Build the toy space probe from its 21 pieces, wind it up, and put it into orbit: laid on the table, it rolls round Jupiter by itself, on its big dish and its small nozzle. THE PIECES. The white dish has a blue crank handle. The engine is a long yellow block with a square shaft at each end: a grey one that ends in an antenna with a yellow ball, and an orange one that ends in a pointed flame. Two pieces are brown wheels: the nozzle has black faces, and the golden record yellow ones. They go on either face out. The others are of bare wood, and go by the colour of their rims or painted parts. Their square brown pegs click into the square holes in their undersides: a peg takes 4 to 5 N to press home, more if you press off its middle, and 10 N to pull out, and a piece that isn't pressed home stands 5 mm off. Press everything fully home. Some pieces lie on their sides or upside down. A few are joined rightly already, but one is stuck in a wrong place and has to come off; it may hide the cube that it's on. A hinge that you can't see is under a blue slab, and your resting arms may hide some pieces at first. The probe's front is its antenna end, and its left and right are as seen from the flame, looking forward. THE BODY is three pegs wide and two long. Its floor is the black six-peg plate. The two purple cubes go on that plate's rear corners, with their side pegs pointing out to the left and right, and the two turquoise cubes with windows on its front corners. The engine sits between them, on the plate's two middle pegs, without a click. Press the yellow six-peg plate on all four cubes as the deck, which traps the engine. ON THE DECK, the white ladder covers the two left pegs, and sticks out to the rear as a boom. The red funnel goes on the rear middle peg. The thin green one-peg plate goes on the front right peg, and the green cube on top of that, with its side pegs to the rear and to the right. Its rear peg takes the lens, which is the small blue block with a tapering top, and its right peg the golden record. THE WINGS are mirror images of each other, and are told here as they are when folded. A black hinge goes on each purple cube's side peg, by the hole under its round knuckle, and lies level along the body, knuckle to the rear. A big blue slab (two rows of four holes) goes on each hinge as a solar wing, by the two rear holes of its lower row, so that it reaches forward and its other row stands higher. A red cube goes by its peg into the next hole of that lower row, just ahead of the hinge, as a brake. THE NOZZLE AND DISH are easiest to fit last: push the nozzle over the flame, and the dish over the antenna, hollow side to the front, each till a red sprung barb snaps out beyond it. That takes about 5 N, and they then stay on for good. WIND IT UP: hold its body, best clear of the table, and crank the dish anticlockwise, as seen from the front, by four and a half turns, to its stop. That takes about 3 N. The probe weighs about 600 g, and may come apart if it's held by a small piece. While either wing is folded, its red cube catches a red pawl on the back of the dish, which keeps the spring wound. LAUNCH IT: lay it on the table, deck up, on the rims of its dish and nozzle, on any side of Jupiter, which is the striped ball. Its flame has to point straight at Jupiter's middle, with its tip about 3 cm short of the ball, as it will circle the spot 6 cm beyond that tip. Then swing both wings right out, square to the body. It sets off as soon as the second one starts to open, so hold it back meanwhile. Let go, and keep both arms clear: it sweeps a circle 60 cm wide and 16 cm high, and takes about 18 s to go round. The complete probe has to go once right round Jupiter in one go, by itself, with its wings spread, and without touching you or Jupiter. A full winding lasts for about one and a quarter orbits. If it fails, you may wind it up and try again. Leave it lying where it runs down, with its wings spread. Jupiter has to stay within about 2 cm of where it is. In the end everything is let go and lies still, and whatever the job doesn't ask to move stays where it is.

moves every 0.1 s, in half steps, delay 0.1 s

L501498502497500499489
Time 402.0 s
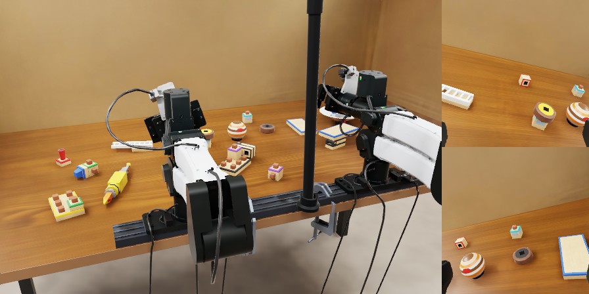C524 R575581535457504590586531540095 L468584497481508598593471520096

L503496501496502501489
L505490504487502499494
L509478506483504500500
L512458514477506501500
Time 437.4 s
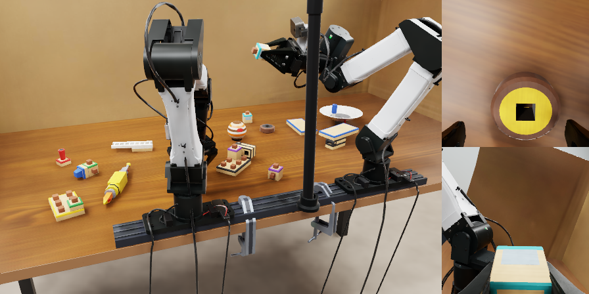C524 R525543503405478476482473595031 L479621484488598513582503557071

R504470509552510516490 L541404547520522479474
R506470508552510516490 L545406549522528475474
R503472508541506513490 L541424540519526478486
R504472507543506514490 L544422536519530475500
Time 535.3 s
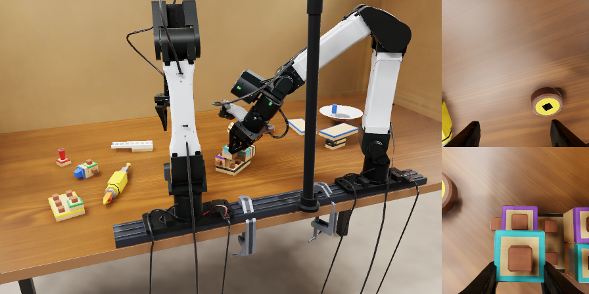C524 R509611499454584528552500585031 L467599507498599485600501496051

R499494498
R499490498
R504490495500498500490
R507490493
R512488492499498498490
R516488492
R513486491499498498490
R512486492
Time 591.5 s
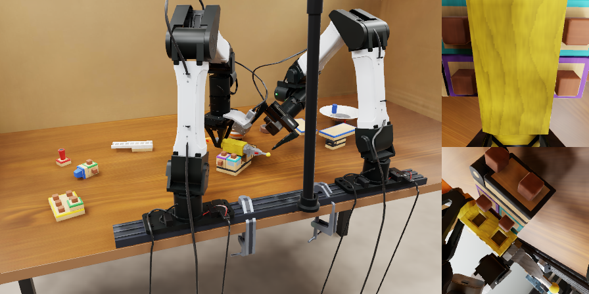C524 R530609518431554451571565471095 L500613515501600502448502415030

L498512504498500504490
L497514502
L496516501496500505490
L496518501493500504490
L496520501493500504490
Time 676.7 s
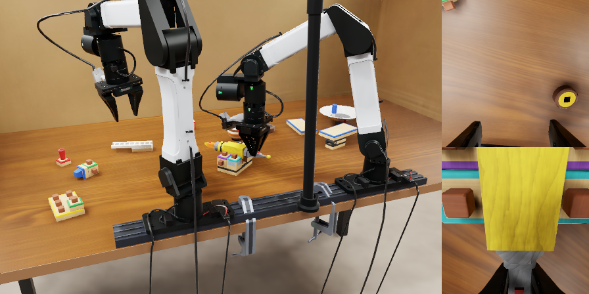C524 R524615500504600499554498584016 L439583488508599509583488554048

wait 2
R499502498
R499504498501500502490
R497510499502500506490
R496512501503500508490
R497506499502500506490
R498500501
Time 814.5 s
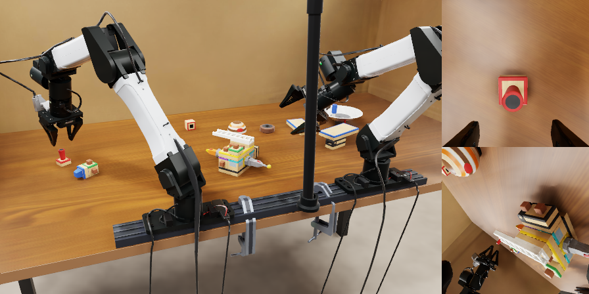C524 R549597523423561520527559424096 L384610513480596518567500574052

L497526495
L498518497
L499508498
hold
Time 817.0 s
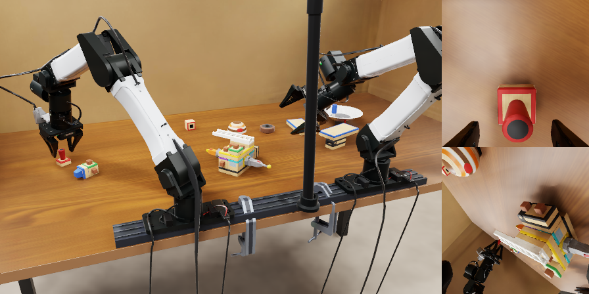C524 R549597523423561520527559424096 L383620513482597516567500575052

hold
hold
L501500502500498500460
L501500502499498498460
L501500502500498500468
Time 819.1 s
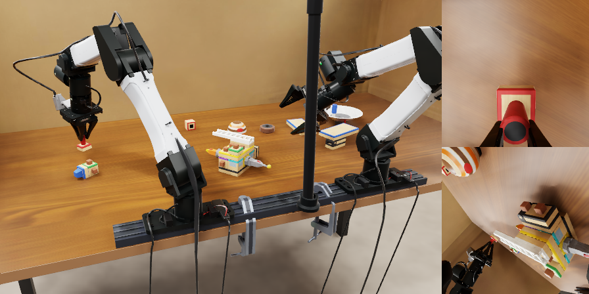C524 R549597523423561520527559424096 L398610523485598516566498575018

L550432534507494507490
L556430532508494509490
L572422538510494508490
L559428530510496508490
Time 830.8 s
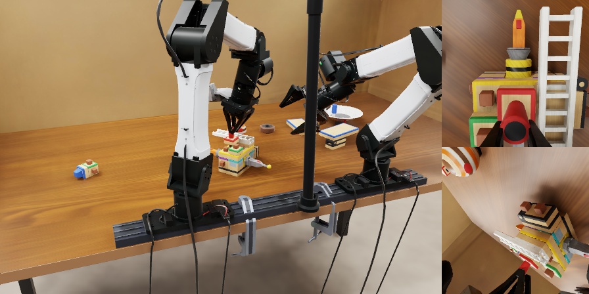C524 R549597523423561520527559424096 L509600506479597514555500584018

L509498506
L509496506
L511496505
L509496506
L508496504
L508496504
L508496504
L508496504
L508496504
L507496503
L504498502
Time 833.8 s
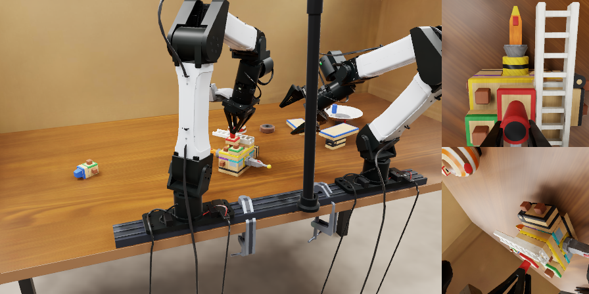C524 R549597523423561520527559424096 L510600507480597513555500584018

hold
L495492503503500501490
L492484510507498503490
L488486508505498504490
L485488506503498505490
L484490508506498505490
L486488515509498506490
L481492508506496508490
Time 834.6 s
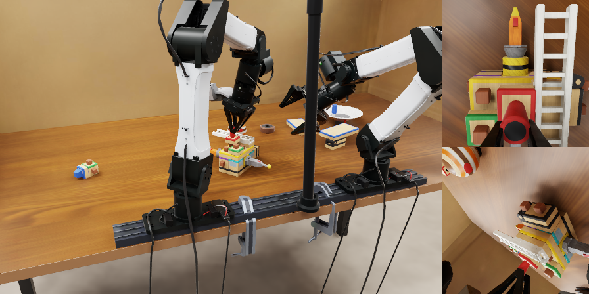C524 R549597523423561520527559424096 L510600507480597514555499584018

L477494501501496509490
L482496505503496508490
L488498508505498504490
L493500504501498502490
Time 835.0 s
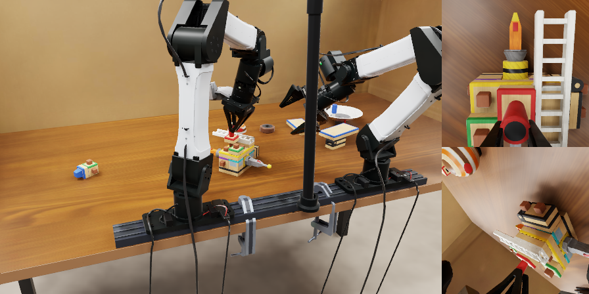C524 R549597523423561520527559424096 L509599508479597515554499584018

L498502497497498499490
L503504493498500497490
L507504493497500495490
L504506492494500495490
L504504492497500495490
L501504494
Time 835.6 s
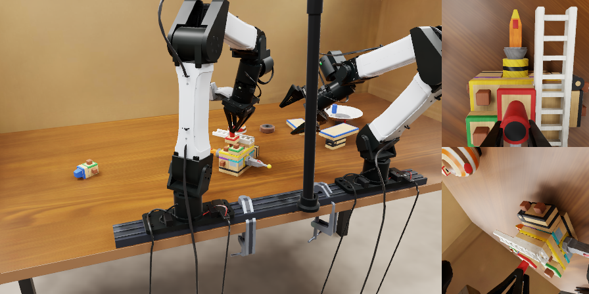C524 R549597523423561520527559424096 L510600507480597514554500584018

L499504496
L498504494
L498504494
L499504496
L498504494
L498504494
L498504494
L498504494
L498504494
L498504494
L498504494
L497502495
L496500498
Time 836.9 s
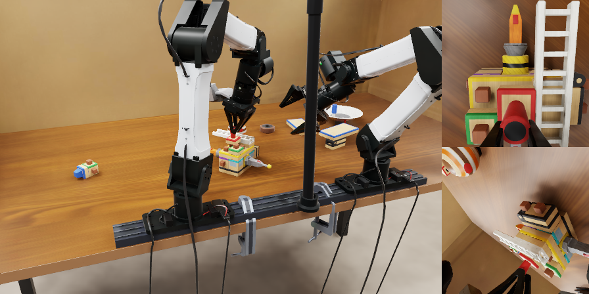C524 R549597523423561520527559424096 L510600507481597513554499584018

L496498498
L494498499
L494498499
L488490508506498505490
L485482517510498508490
L477482513508498512490
L471484507507498514490
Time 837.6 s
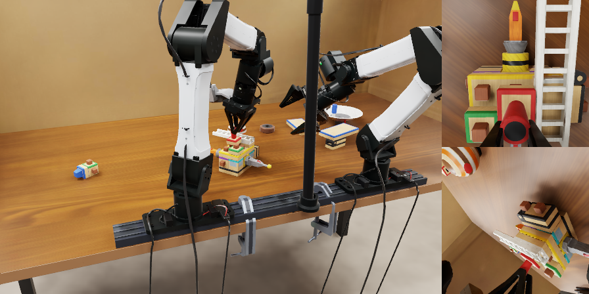C524 R549597523423561520527559424096 L510600507481597513554499584018

L475482517511498512490
L479482526513496508490
L476486514507496510490
L472490505502496513490
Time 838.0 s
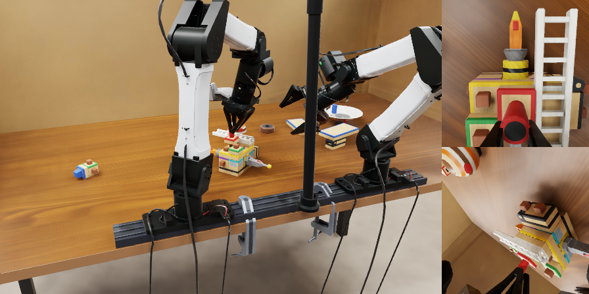C524 R549597523423561520527559424096 L509600507479597514554500584018

L477490509504498509490
L484490516507498507490
L492494510505498504490
L495496503501500502490
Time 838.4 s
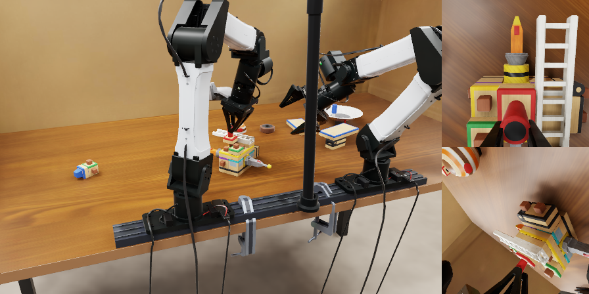C524 R549597523423561520527559424096 L508600508478596515554500584018

L500496500500500500490
L505498497498500497490
L508500494497500495490
L510500493497502495490
L507500496
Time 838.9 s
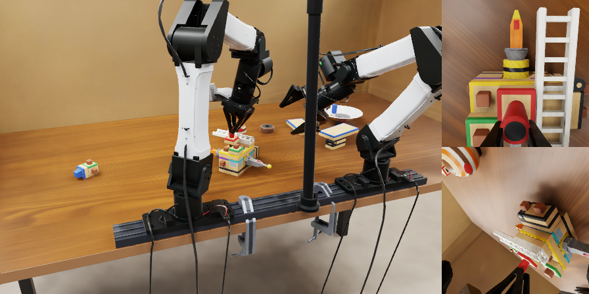C524 R549597523423561520527559424096 L509600507480597513554499584018

hold
hold
hold
L497498499
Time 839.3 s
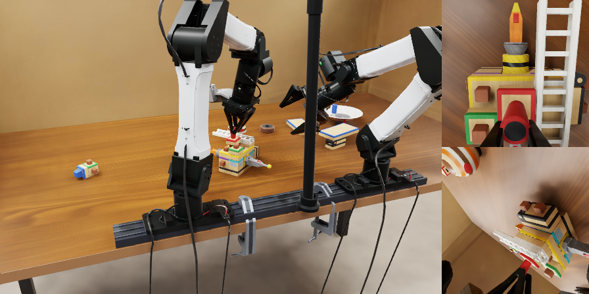C524 R549597523423561520527559424096 L510600507482598512554499584018

L497498499
L497498499
L496498501
L496498501
L497498499
L497498499
L496498501
L497498499
L489488512506498505490
L482478524514498510490
L472480516512498514490
L467482508507498517490
L477482513508498512490
L490482524512498504490
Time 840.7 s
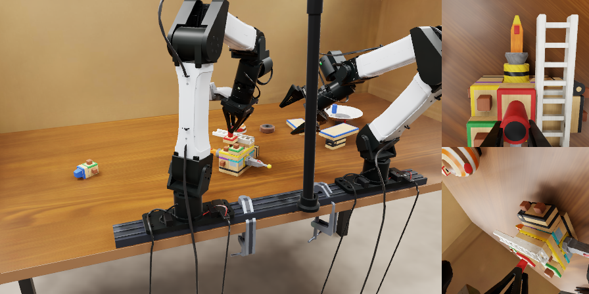C524 R549597523423561520527559424096 L508600508478596514554500584018

L490488514507498503490
L484492501500498507490
L486492505501498504490
L492492513505498504490
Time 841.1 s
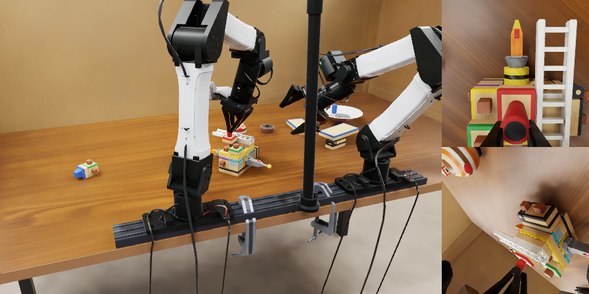C524 R549597523423561520527559424096 L508600508477596515554500584018

L500494510504498499490
L503496505501500497490
L506498501498500497490
L509500496496500493490
L514500495496502493490
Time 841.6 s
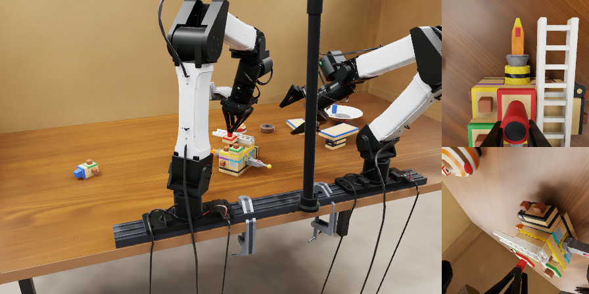C524 R549597523423561520527559424096 L508600508477596514554500584018

L515502494494502492490
L511500498497502495490
L507500500
hold
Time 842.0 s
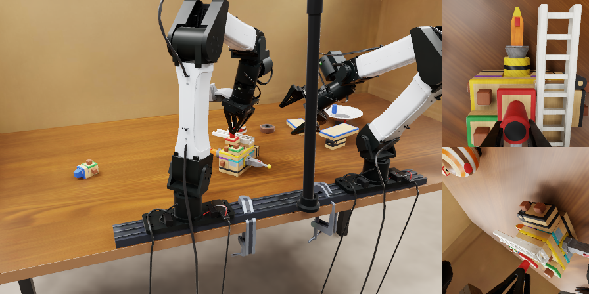C524 R549597523423561520527559424096 L510600507481597513554500584018

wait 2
L501496502
L501492502502500499490
L501488504504500499490
L501482504506500498490
L498476504508500497490
L498472504511500498490
L494472502508500497490
L490476500506502498490
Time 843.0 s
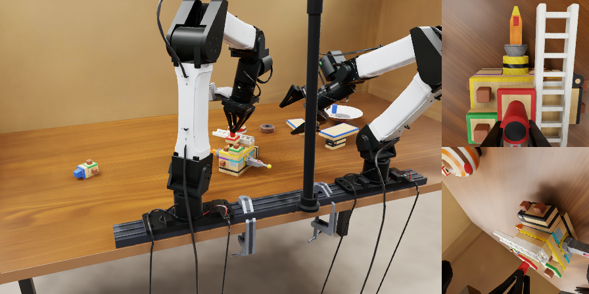C524 R549597523423561520527559424096 L510599507482597514554498584018

L489482498
L491484497
L492488496
L492490496
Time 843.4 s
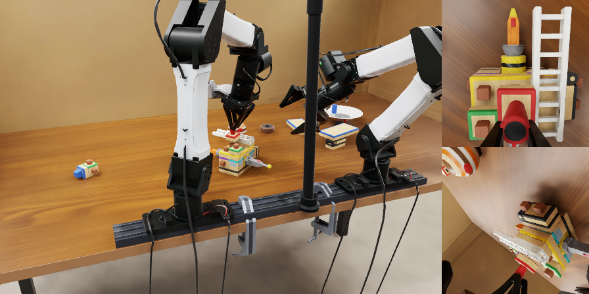C524 R549597523423561520527559424096 L510598507483597516555496584018

L492492496
L492492496
L492492496
L492492496
L492492496
L492494496
L493498497
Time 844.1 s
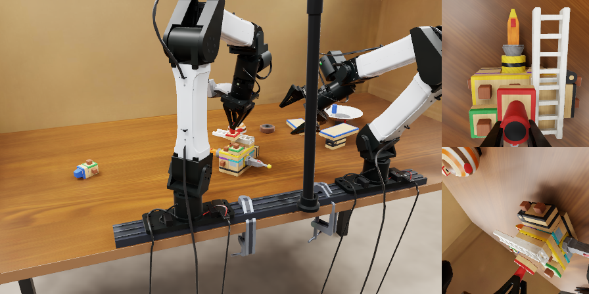C524 R549597523423561520527559424096 L510597507483597516555495583018

L493502497
L493502497
L493502497
L493502497
L494502499
L494502499
L494502499
L494502499
L494502499
L492510498498498504490
L490516500496498505490
L489520502495498506490
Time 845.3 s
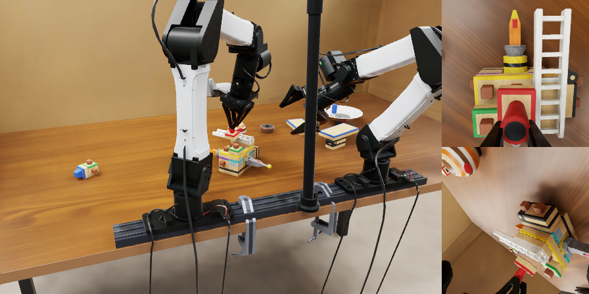C524 R549597523423561520527559424096 L509596506483597517555495583018

L492516503496498505490
L495516503496498505490
L501506502498500501490
L504496502500500500490
L504496502
L505498504
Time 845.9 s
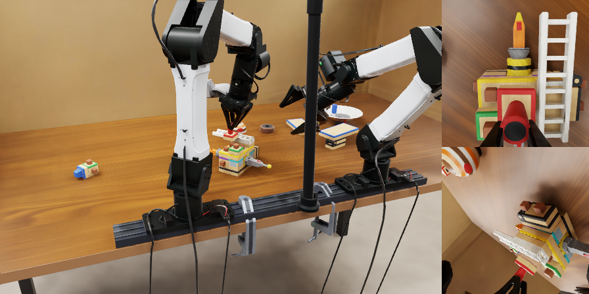C524 R549597523423561520527559424096 L508597506482597515555497584018

L506496505
L506496505
L506498505
L506498505
L506498505
L506496505
L506496505
L506496505
L506498505
L506498505
L506496505
L506498505
L506498505
L506496505
L506496505
L506498505
L506498505
L504496507
L506496505
L506496505
L506496505
L506496505
L506498505
L504496507
L504496507
L504496507
L504496507
L504496507
L504498507
L503498505
L502500503
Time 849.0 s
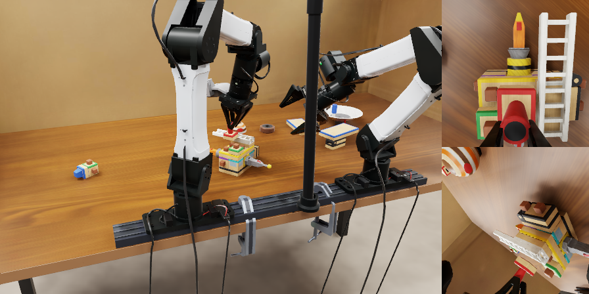C524 R549597523423561520527559424096 L508596506482597516555497584018

L502500503
L502500503
L502500503
hold
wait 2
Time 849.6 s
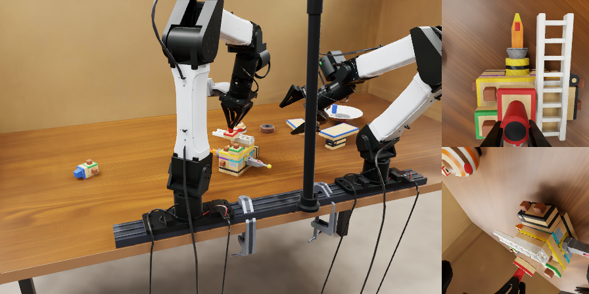C524 R549597523423561520527559424096 L508596506482597516555496584018

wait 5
L498498501
L496496501502500499490
L496494501
L494492499504502499490
L497496499502502499490
L500502500500500500490
L501504502
L504506502
L507508503498500501490
L506506501
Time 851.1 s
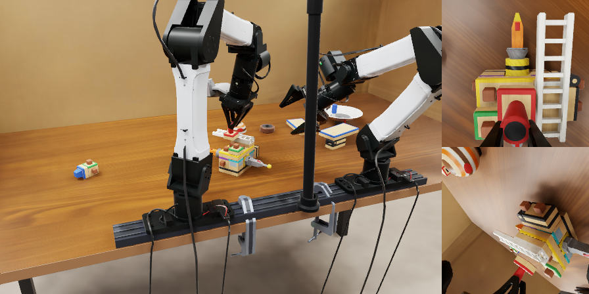C524 R549597523423561520527559424096 L508596506482597516555497584018

L504502502
hold
hold
hold
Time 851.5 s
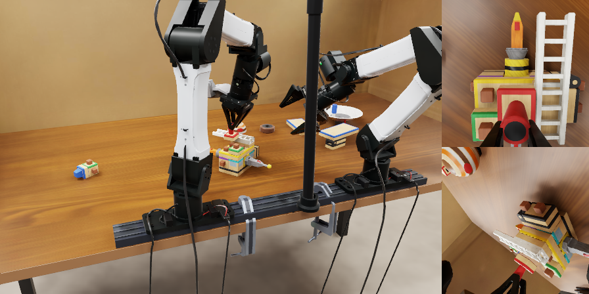C524 R549597523423561520527559424096 L509597507482597515554497584018

hold
L504508502499502503490
L504514502
L501518502495504503490
L500512500
L500508500
L499494498502502499490
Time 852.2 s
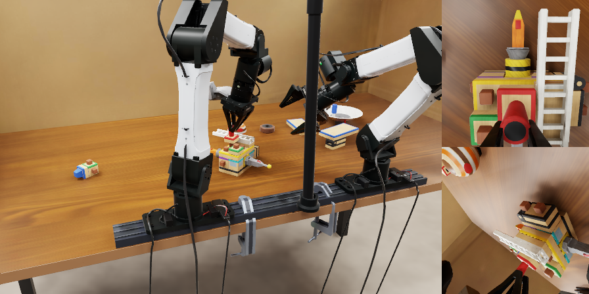C524 R549597523423561520527559424096 L509599507480597513554500584018

L499484498505500497490
L499484498
L499486498
L500486500
L499486498
L499486498
L499486498
L499486498
L499486498
L499486498
L499486498
L499486498
L499488498
L499496498
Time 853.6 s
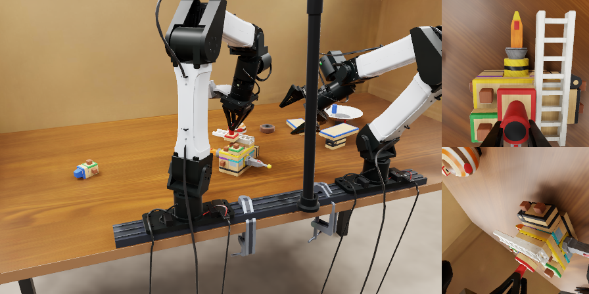C524 R549597523423561520527559424096 L509598507481597515554498584018

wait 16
L498500497
L495500496501502502490
L492500496
L488502496
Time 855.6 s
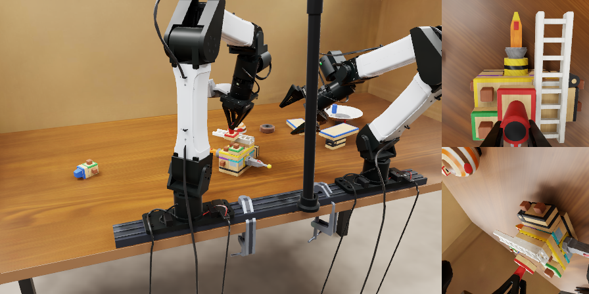C524 R549597523423561520527559424096 L509597507482597515554497584018

L493508500499502503490
L498514504498500504490
L501514504
L501516504495500503490
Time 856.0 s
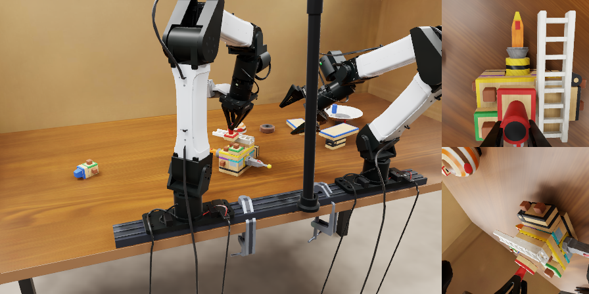C524 R549597523423561520527559424096 L509597506482597516555497583018

L503518505495498503490
L503516505495498503490
L503514505
L502512506
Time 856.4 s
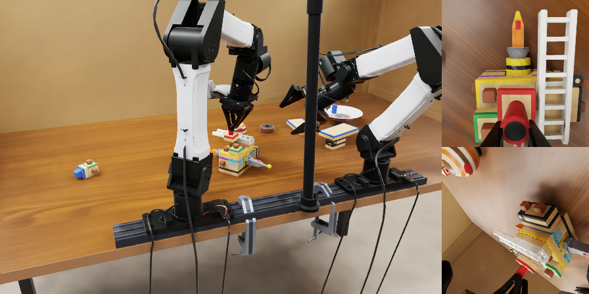C524 R549597523423561520527559424096 L509598506482597515555497583018

L502512506
L502512506
L502512506
L502512506
L502512506
L502508506
L502500506
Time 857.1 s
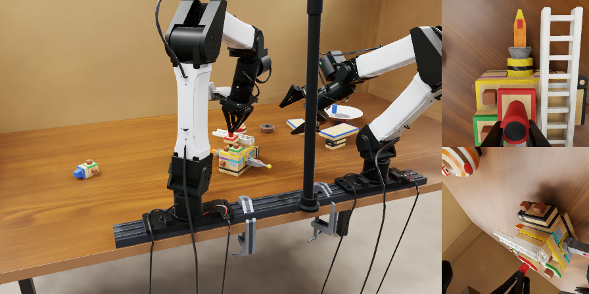C524 R549597523423561520527559424096 L509599506481597513555500583018

L502496506
L502496506
L502496506
L502496506
L502496506
L502496506
L502496506
L502496503
hold
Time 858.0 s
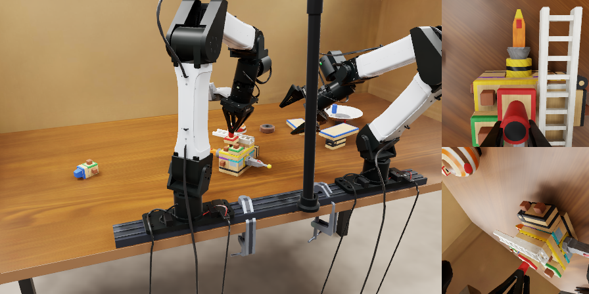C524 R549597523423561520527559424096 L509600507481597513555500584018

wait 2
L499498503
hold
L502500503
L502502503
L502502503
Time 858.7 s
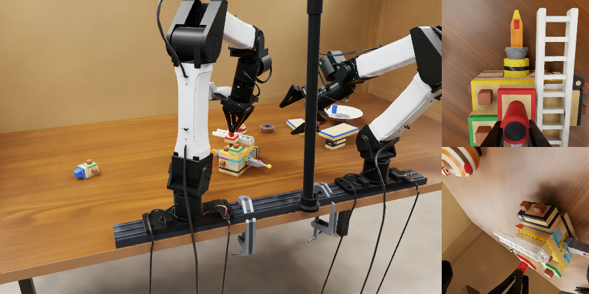C524 R549597523423561520527559424096 L509599507481597514554499584018

L504502502
L504504502
L504506502
L504508502498500501490
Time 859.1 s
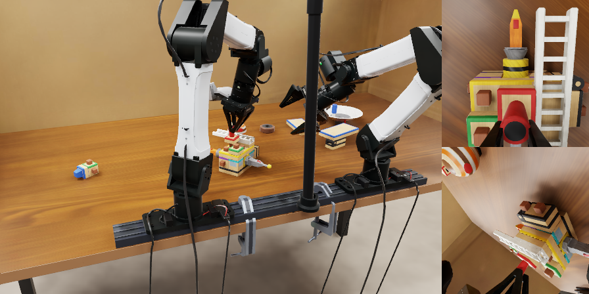C524 R549597523423561520527559424096 L509600507481597513554499584018

L504510502
L504510502
L504508499498500501490
L504508499
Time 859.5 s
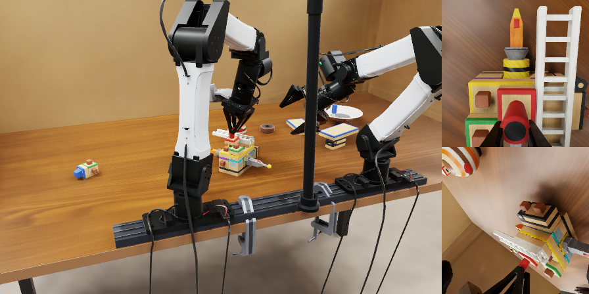C524 R549597523423561520527559424096 L509601507480597512554501584018

L504510499
L504508499
L504506499
L504504499
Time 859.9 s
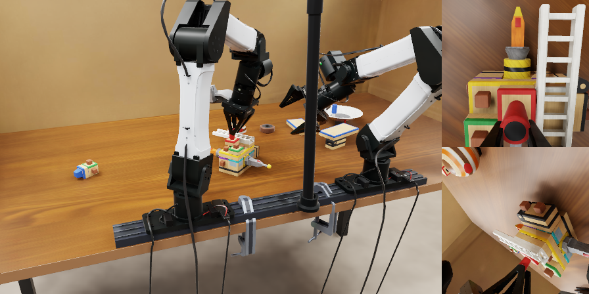C524 R549597523423561520527559424096 L509602508480597511554501584018

L504504499
L504504499
L504502499
L503502498
hold
hold
hold
L503502498
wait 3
L501504497497502499490
L499506498500504500490
L501514494496504501490
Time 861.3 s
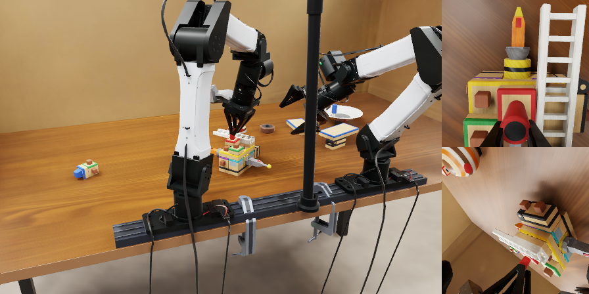C524 R549597523423561520527559424096 L510602508479597512554501584018

L501522487492504498490
L499528481487502499490
L500534476483502500490
L500538471480502499490
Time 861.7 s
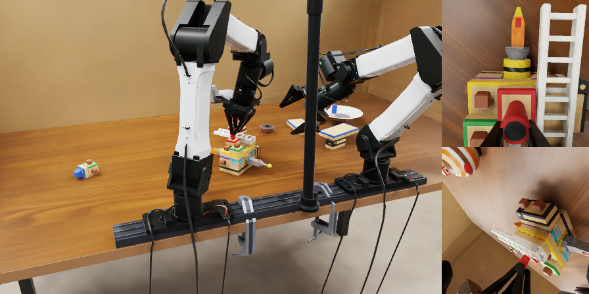C524 R549597523423561520527559424096 L510602508480597513554500584018

L500544468480502499490
L500540468480502499490
L499538467480500499490
L500538468480500499490
L500538468480500499490
L498528475486500500490
L498518482490500500490
L495508489496500501490
L494498495500500500490
L496500493
L496500493
L496500493
L496500493
L496500493
L496500493
L496500493
L496500493
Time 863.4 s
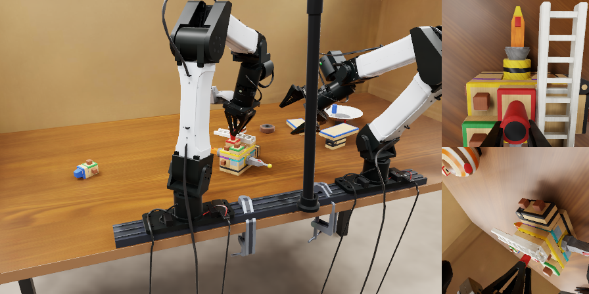C524 R549597523423561520527559424096 L510603509480597513555501584018

L497500495
L498500494
L498502494
L498502494
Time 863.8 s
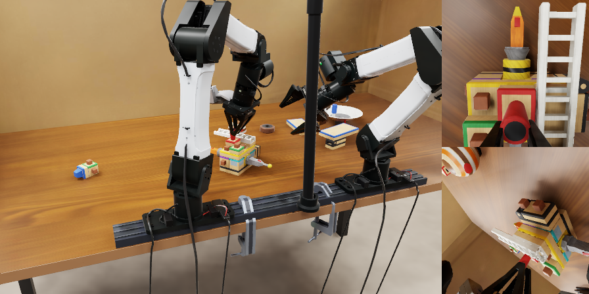C524 R549597523423561520527559424096 L510602508480597513555500584018

L498502494
L498502494
L499502496
L499502496
L498502497
hold
L501502497
L501502497497502502490
L500502500
L501512494491500501490
L502522489487500502490
L501530480485500496490
L496540473482500491490
L502546474472502495490
L508550476461500500490
L514550474467500508490
L519546468478500510490
